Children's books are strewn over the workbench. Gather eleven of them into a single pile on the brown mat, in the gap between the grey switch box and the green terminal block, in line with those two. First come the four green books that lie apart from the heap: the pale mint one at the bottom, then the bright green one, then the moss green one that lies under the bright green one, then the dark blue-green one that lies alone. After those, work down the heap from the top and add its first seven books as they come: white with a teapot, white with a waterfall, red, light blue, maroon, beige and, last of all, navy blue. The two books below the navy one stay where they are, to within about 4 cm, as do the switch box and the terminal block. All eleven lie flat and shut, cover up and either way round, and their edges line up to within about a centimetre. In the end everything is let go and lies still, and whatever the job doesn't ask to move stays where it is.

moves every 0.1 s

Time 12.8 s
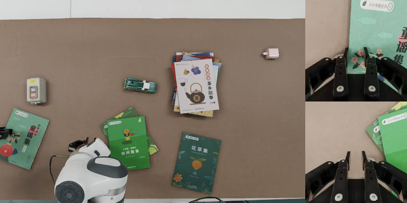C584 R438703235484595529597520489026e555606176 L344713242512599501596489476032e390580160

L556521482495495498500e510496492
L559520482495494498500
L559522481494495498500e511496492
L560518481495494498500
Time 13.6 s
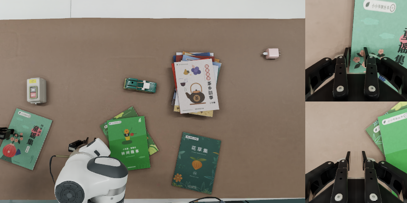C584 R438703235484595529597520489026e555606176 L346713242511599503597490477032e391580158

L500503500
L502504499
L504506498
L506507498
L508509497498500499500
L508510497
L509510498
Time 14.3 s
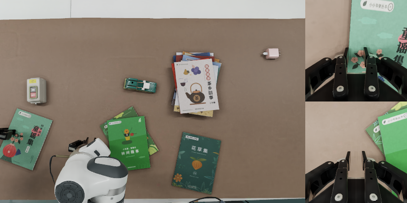C584 R438703235484595529597520489026e555606176 L348713242512599502597489477032e391580158

L510511497498499499500
L512511497
L514512496497499499500
L516512495497498499500
L518513495497498499500
L520513494497498499500
L522512493496498499500
L524512493496498499500
L526511492496498498500
L526510491496498498500
L526511490496498498500
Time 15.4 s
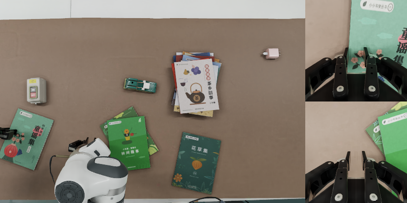C584 R438703235484595529597520489026e555606176 L349713242512599502597489477032e392579158

L526512490495497498500
L526512489495497498500
L527512489495497498500
L527512488495498498500
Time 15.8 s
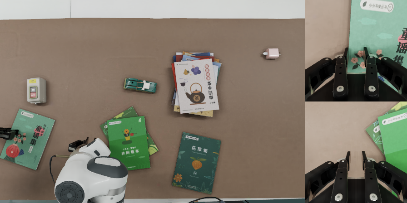C584 R438703235484595529597520489026e555606176 L351713242512599502597488478032e392579157

L528513488495498498500
L528512488495498498500
L528513487494498498500
L528513487494498498500
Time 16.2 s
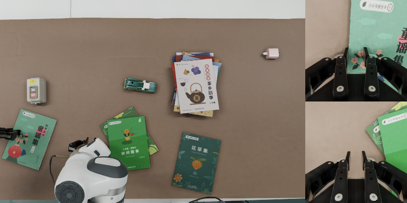C584 R438703235484595529597520489026e555606176 L353714242513599502597488479032e392579157

L528513487494498498500
L528511486494498498500
L528509486494498498500
L528510485494498498500
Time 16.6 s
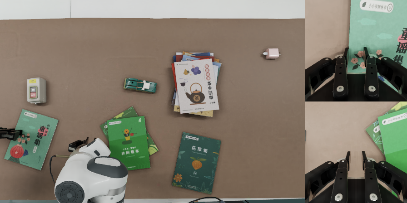C584 R438703235484595529597520489026e555606176 L355714241513599501597488480032e393579156

L527510485494498498500
L530510485494498498500
L533511485494497498500
L536510485494497499500
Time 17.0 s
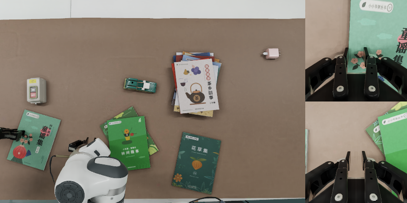C584 R438703235484595529597520489026e555606176 L358714241513599501597487481032e393578155

L538510484495497499500
L542512484495496499500e507498493
L547513483495495499500
L549516482494495499500e508498493
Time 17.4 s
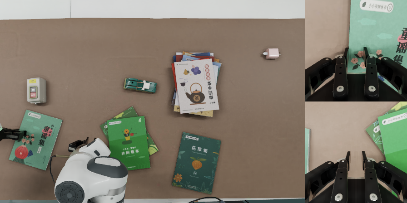C584 R438703235484595529597520489026e555606176 L360714241513599501597487482032e394578155

L553515483495495499500
L549515483495496499500
L500500500500500500500
L500500500
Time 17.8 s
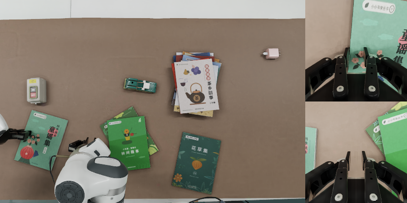C584 R438703235484595529597520489026e555606176 L365713241513599501598487484032e395578153

hold
L502500501
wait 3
L503500499
L505502499
L508504498
L509506497
L510507496
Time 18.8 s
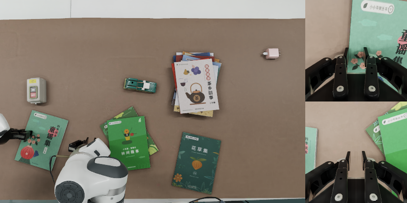C584 R438703235484595529597520489026e555606176 L366714241513599501598487483032e395578153

L511508495499498500500
L513508494
L515508494
L517509493498498499500
L519509492498497499500
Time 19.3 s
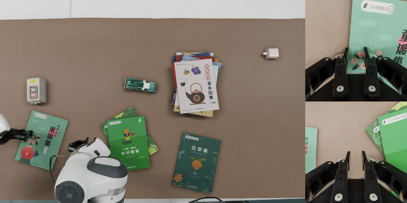C584 R438703235484595529597520489026e555606176 L366714241513599502598488483032e395578152

L521508491497497499500
L523507490497497499500
L524508489497497499500
L523507489497498499500
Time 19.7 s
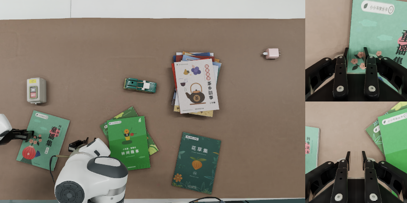C584 R438703235484595529597520489026e555606176 L368714240513599501598488484032e396577152

L522507488497498499500
L522506488497497499500
L522506488496497499500
L522506487496497499500
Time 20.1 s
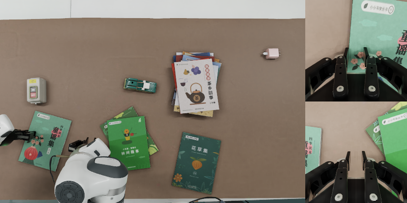C584 R438703235484595529597520489026e555606176 L370714240513599501598487485032e396577151

L522506487496498499500
L522506487496498499500
L526506487496497499500
L529506486496497499500
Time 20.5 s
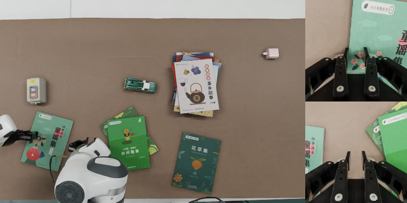C584 R438703235484594529597520489026e555606176 L372714239513599501598487486032e397577150

L532507486497497499500
L534508486497497499500
L534509487497496499500
L534510487497496499500
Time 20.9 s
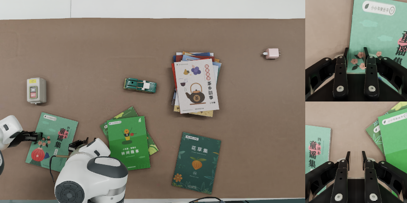C584 R438703235484594529597520489026e555606176 L377714238513599501598487487032e398577149

L533508488497496499500
L534509488497496499500
L534506487497496499500
L539508487497495499500e506499492
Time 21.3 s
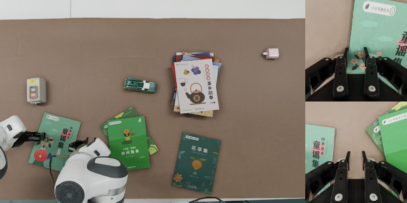C584 R438703235484594529597520489026e555606176 L380714238513599501598487488032e399577148

L542505486497495499500e507498489
L546506486497494499500
L537508486498496500500
L528508487498496500500
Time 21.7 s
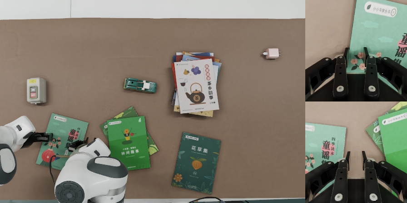C584 R438703235484594529597520489026e555606176 L388714238513599501599487491032e400576146

L522505488498496500500
L524507488498496499500
L523508488498496499500
L522509488498497500500
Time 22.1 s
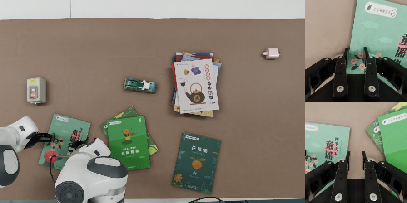C584 R438703235484594529597520489026e555606176 L390714237514599501599486492032e401576145

L521509488498497500500
L521511489498497500500
L519509489498497500500
L517509489497497499500
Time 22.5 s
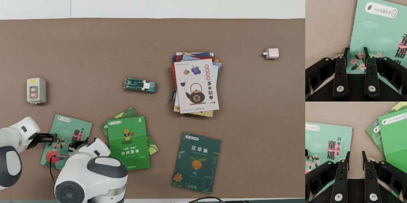C584 R438703235484594529597520489026e555606176 L392714237513599502599487493032e401576145

L516509489497497499500
L515509489497498499500
L515508489497498499500
L515507489497498499500
L500500500500500500500
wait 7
R500500499 L500497500
R500499499 L500494500
L500488500
L500483500
R499499497 L499480498499502500494
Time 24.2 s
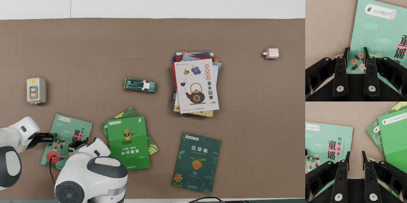C584 R438703235484594529597520489026e555606176 L392712238513599503599487493032e401576144

R497499496499502500500 L499480495497503500494
R492500492499505499500 L496484490494508500494
R488500488500508499500 L493488487491512501500
R483504484500511498500 L489493486489515501500
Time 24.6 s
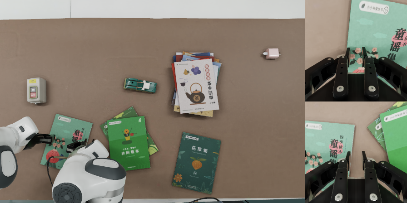C584 R436702233484595528597520486026e554607175 L393709236514599498598486487026e402576142

R481507484500513497500 L487495488488517502500
R485508490500511497500 L488497492490513502500
R487509495501511497500 L488500495490512502500
R489510498501510497500 L488503497490511502500
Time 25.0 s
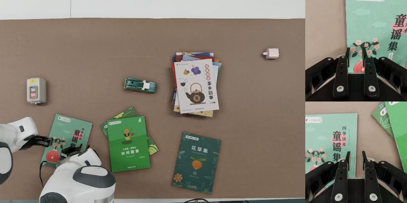C584 R431704228488595528596519478026e549610174 L392707233513599489596485476026e401576142

R491510499501510497500 L488505498491511502500
R494507500501508497500 L488505500492508502500
R495507500501507498500 L489505500493507502500
R497507501501506498500 L490504500494506503500
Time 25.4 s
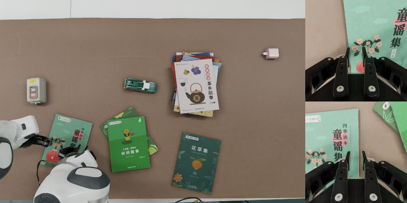C584 R429706227490595528595518473026e546614173 L391708233511598484594484470026e401576146

R498508501501506498500 L490504500494506503500
R499509501502505497500 L491503499495504502500
R500509501502505498500 L492503499495503502500
R501507501502504498500 L493503500496503502500
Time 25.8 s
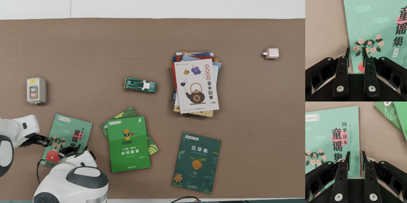C584 R428708227491595528594518472026e545616173 L390709233510598482594484468026e401576147

R501505501502504498500 L493503500496503502500
R501502502502504498500 L493502500496502502500
R501501503502503498500 L493502500496502502500
R502500503502503498500 L493501500496502502500
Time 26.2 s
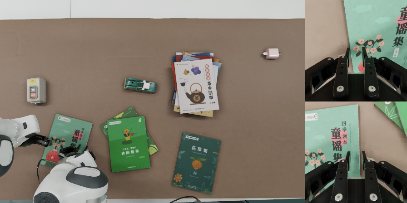C584 R428709226491596528594517471026e544617173 L390709233510598482593484468026e401576148

R502501502502503498500 L493501499496502502500
R502501502502503498500 L494501500497501501500
L496502501
L497501500
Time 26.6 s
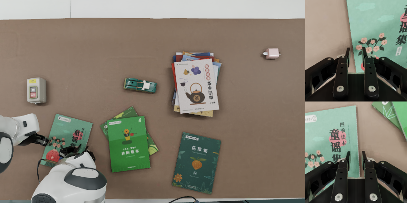C584 R428710226493595529594516469026e544617172 L389709233509597479593484467026e400577149

hold
R501500502
R501499502 L502499499
L502499499
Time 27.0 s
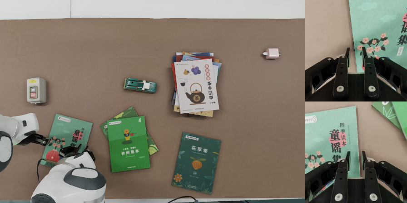C584 R428710227494595530594516468026e543618172 L388710233509597478593484467026e400577150

L502499499
L502499499
hold
hold
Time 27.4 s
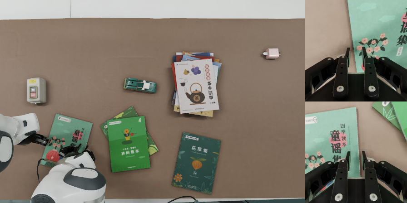C584 R428710227494595530594516469026e543618172 L388710233509597478593484467026e400577150

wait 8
R500502499 L501500499
R500503499 L501502498
R500505498 L501504498
R500506498 L501505499500500501500
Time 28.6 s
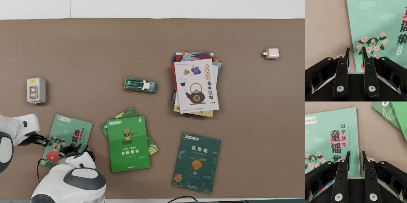C584 R428710227494595530594516469026e543618172 L389710232509597478593484467026e400577150

R500508498 L500507500
R500509498 L500507502
R500509498 L499508503
R499509498 L499509504
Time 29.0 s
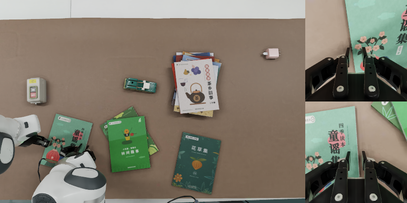C584 R429711227494595530594516468026e543618172 L389711231509597477593484467026e400577150

R499509498 L499511504
R498509499 L499512504
R498510499 L498512505
R497510499 L498513505
